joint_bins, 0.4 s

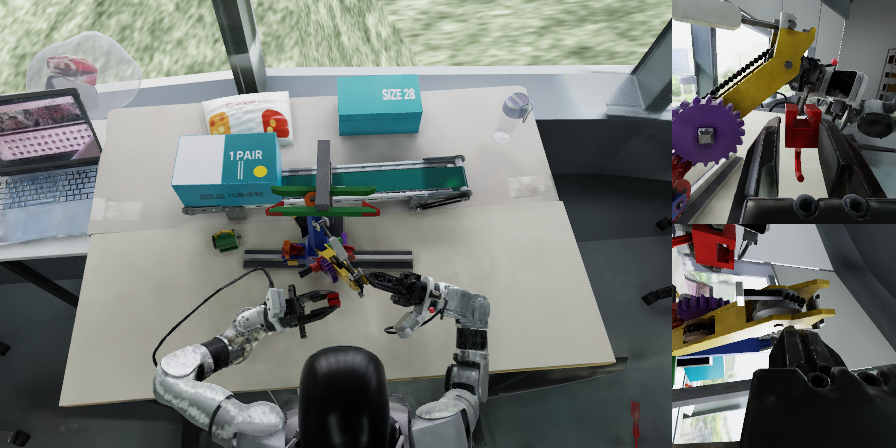R joints -36 -28 -12 14 -32 -80 19, 279 -50 226, 25 93 27, -21 -22 95, 0. L joints -63 71 -95 -9 -86 -51 -39, 245 24 177, 18 -96 22, -98 -17 7, 22. Camera -30 8 1063, 45 0 -90, -3 -100 -2

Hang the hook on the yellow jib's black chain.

128 125 131 127 126 130 122 0 126 119 129 134 131 128 132 0
